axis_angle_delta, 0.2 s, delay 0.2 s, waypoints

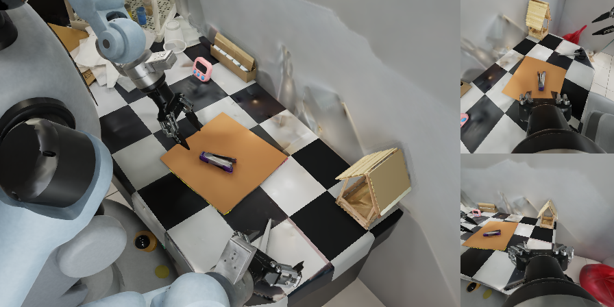R 300 -341 128, 78 21 -59, 27 -96 2, 104. L 337 36 76, 27 -43 -86, -83 -55 2, 67. Camera -29 -609 930, 38 50 -78, 81 -59 1

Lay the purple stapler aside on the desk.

left position: 0.2 -1.1 -0.3; rotation: 0.06 -0.61 -0.79 0.2; gripper: 6.6
